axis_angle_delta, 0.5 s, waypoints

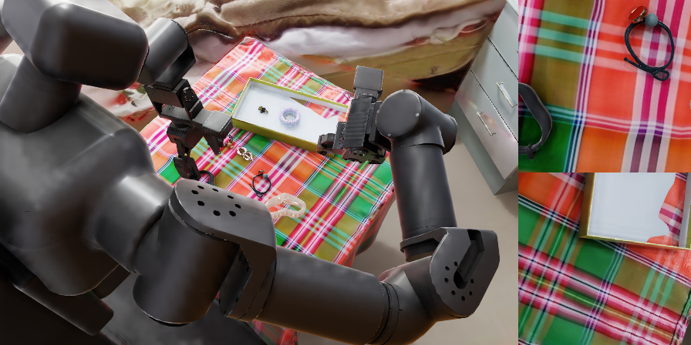R 464 -203 141, 34 16 -93, 43 -90 0, 63. L 294 66 44, 5 -27 -96, -99 -16 -1, 71. Camera -86 -389 990, 40 32 -86, 62 -79 0

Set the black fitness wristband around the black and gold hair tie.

right position: 0.0 0.0 0.0; gripper: 6.3
left position: -2.9 -0.6 -0.4; rotation: 0.40 0.72 0.56 0.9; gripper: 7.1
